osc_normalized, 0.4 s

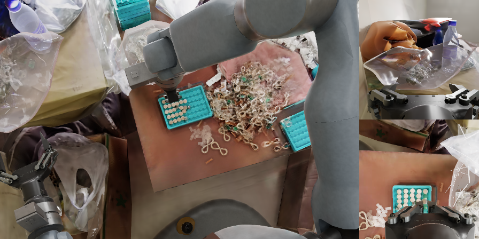R 450 -160 62, 0 0 -100, 96 -27 0, 9. L 536 212 153, 95 -14 -28, -15 -99 -1, 103. Camera 168 -2 1117, 20 -13 -97, -56 -83 0

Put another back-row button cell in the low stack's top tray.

[-0.376, -0.438, 0.228, 0.001, 0.000, -0.002, 1.00, 0.000, 0.000, 0.000, 0.000, 0.000, 0.000, -1.00]
